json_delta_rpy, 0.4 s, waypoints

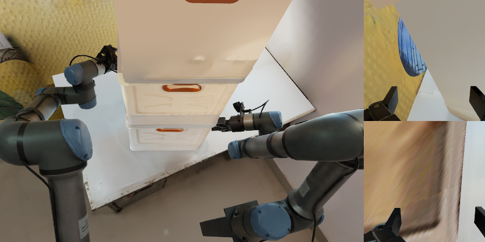R 445 -321 97, 31 76 -57, -2 -59 -81, 88. L 857 3 163, 60 -71 -38, -80 -46 -39, 88. Camera 64 33 1002, 42 -23 -88, -24 -96 14

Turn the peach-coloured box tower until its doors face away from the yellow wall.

{"right": {"position": {"x": -18.8, "y": 19.2, "z": 3.7}, "rotation": {"roll": -0.7, "pitch": -0.4, "yaw": 2.0}}, "left": {"position": {"x": 5.9, "y": -29.1, "z": 2.8}, "rotation": {"roll": -0.6, "pitch": -0.6, "yaw": -4.7}}}
